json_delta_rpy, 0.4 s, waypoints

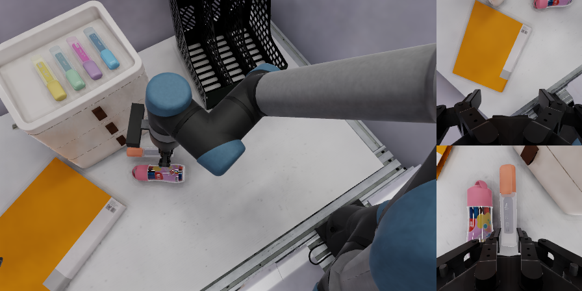R 431 -15 61, 10 14 -98, 83 -56 0, 22. L 330 307 324, -2 1 -100, -65 -76 0, 85. Camera 152 7 744, 30 -20 -93, -53 -85 1

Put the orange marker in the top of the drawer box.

{"right": {"position": {"x": -20.4, "y": -14.8, "z": 26.5}, "rotation": {"roll": 0.2, "pitch": -0.2, "yaw": 0.0}, "grip": 0.00}}
